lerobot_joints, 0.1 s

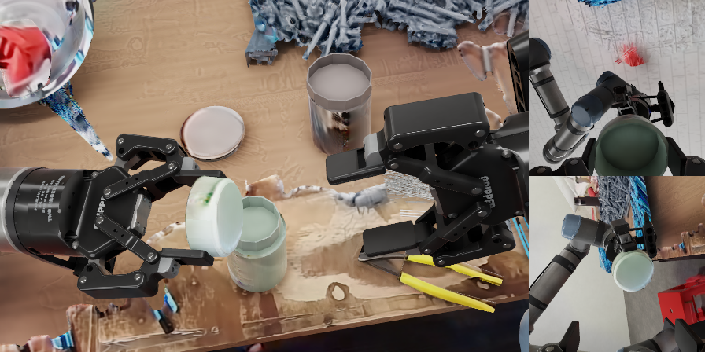R joints -60 -101 -119 -10 156 48, 406 57 327, -22 92 -32, -1 -33 -94, 88. L joints -55 -112 -111 -158 36 29, 416 164 269, 1 -98 21, 98 5 19, 65. Camera 139 31 743, 56 17 -81, 22 -97 -6
{"right_j1.pos": -60.4, "right_j2.pos": -101.2, "right_j3.pos": -118.8, "right_j4.pos": -9.5, "right_j5.pos": 155.6, "right_j6.pos": 47.7, "right_grip.pos": 100, "left_j1.pos": -55.4, "left_j2.pos": -112.2, "left_j3.pos": -111.1, "left_j4.pos": -157.9, "left_j5.pos": 35.9, "left_j6.pos": 28.6, "left_grip.pos": 75}

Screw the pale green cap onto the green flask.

{"right_j1.pos": -59.8, "right_j2.pos": -103.6, "right_j3.pos": -117.7, "right_j4.pos": -7.7, "right_j5.pos": 157.5, "right_j6.pos": 48.7, "right_grip.pos": 100, "left_j1.pos": -53.3, "left_j2.pos": -104.7, "left_j3.pos": -123.5, "left_j4.pos": -171.0, "left_j5.pos": 27.6, "left_j6.pos": 30.1, "left_grip.pos": 28}
